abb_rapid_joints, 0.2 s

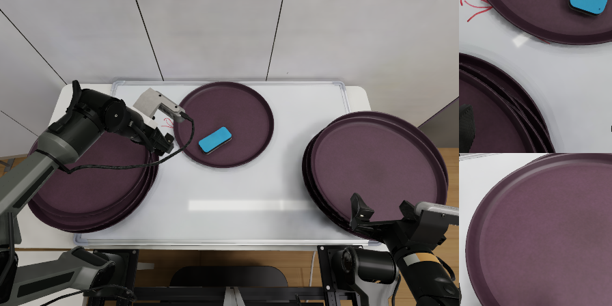R joints -7 2 -28 2 62 2, 114 -321 249, 84 -9 -53, -16 -98 -8, 100. L joints -22 83 -65 0 58 13, 306 182 207, 28 -12 -95, -58 -81 -7, 85. Camera -1 -2 761, 42 -1 -91, -2 -100 0
T_ROB_R: MoveAbsJ [-7.3,1.6,-27.6,1.8,61.6,2.2], vmax, fine, tool0;
T_ROB_R: g_MoveTo 100.4;
T_ROB_L: MoveAbsJ [-22.2,83.0,-65.2,0.2,58.2,13.4], vmax, fine, tool0;
T_ROB_L: g_MoveTo 85.4;

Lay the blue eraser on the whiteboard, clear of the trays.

T_ROB_L: MoveAbsJ [-26.6,99.4,-76.3,-1.3,56.1,16.9], vmax, fine, tool0;
T_ROB_L: g_MoveTo 84.2;
